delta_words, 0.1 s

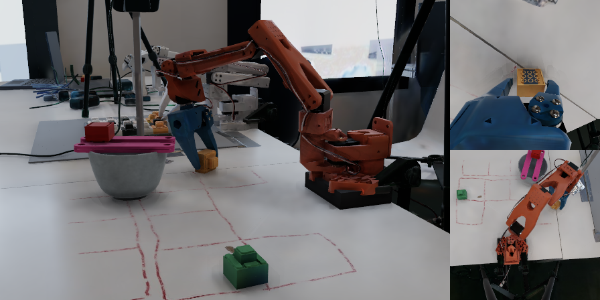R -35 213 771, 22 97 -7, 52 -5 86, 41. Camera 233, 0 25 97, 100 0 0

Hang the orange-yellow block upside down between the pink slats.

R right 2 down 1 away 5 close 41
